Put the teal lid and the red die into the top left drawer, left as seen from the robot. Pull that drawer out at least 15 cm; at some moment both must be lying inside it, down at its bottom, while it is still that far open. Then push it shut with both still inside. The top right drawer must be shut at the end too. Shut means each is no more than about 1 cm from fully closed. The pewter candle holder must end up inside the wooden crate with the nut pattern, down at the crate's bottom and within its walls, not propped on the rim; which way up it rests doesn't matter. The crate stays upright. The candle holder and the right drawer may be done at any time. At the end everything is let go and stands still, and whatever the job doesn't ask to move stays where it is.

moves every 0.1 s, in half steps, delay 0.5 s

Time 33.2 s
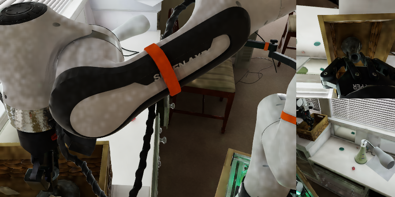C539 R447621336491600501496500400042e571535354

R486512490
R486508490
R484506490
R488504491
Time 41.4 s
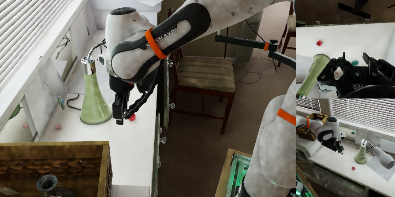C539 R478654419495600497484496401063e573535365

R530548561498496510500
R539552567497494514500
R533544560497496512500
R538542563497494512500
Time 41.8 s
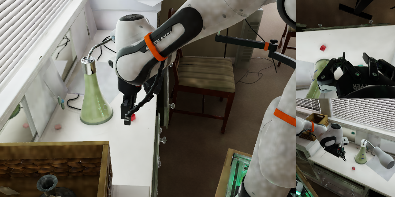C539 R484661427495600495482495402063e570536368

R542540564499494512500
R548544572499494512500
R540538561500494510500
R544536564500494510500
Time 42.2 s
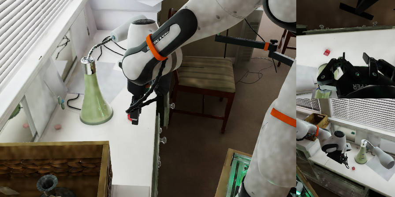C539 R490668434492599493483491402063e567536372

R547534567500494510500
R554536575500494510500
R545530569502494509500
R544532571500494508500
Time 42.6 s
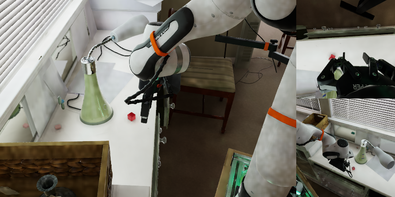C539 R498673441488599489486488402063e565537375

R546534573500494510500
R551540578497494512500
R543534568498494508500
R541544568498494508500
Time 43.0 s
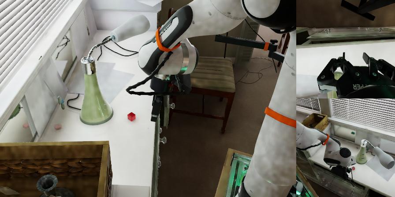C539 R506678447483598487489485402063e564538378

R535554566498492510500
R536566571495492511500
R532560563496494509500
R524570562498496508500
